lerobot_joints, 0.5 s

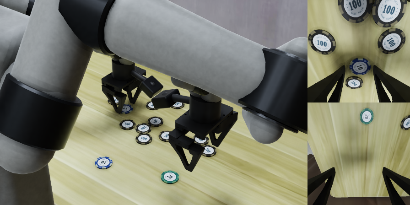R joints -54 73 -75 -141 -7 59 -58, 304 -189 135, -1 -2 -100, 100 -2 -1, 89. L joints -49 33 -69 -85 -13 40 -60, 470 143 16, 0 0 -100, -100 3 0, 53. Camera -343 -554 768, 66 49 -57, 60 -80 0
{"right_j1.pos": -54.2, "right_j2.pos": 73.1, "right_j3.pos": -74.9, "right_j4.pos": -140.6, "right_j5.pos": -7.0, "right_j6.pos": 59.0, "right_j7.pos": -58.2, "right_grip.pos": 99, "left_j1.pos": -49.2, "left_j2.pos": 32.6, "left_j3.pos": -68.6, "left_j4.pos": -85.0, "left_j5.pos": -12.6, "left_j6.pos": 39.7, "left_j7.pos": -60.0, "left_grip.pos": 58}

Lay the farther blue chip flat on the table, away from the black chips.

{"right_j1.pos": -54.1, "right_j2.pos": 73.6, "right_j3.pos": -75.0, "right_j4.pos": -140.7, "right_j5.pos": -7.0, "right_j6.pos": 58.7, "right_j7.pos": -57.8, "right_grip.pos": 99, "left_j1.pos": -48.9, "left_j2.pos": 32.4, "left_j3.pos": -68.6, "left_j4.pos": -84.6, "left_j5.pos": -12.8, "left_j6.pos": 39.5, "left_j7.pos": -59.7, "left_grip.pos": 37}
